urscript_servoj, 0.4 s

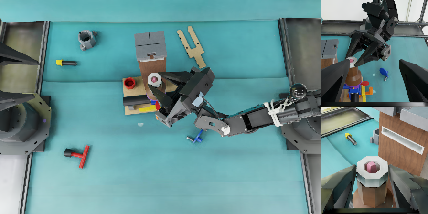R joints 9 7 30 -106 50 129, 67 19 209, 61 77 -21, 78 -62 -1, 35. L joints -1 -66 44 1 29 -3, 0 231 402, 0 -99 -14, -100 0 3, 56. Camera -158 -3 784, 26 2 -96, 0 -100 -2
servoj([0.1640, 0.1173, 0.5286, -1.8583, 0.8736, 2.2452]) # right
rq_move(124) # right
servoj([-0.0116, -1.1466, 0.7592, 0.0112, 0.5068, -0.0506]) # left
rq_move(43) # left

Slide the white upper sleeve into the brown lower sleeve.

servoj([0.2523, -0.0203, 0.6140, -1.7139, 0.9112, 2.1285]) # right
rq_move(65) # right
servoj([0.3529, -1.3002, 0.9187, -0.1803, 0.6082, -0.2897]) # left
rq_move(129) # left
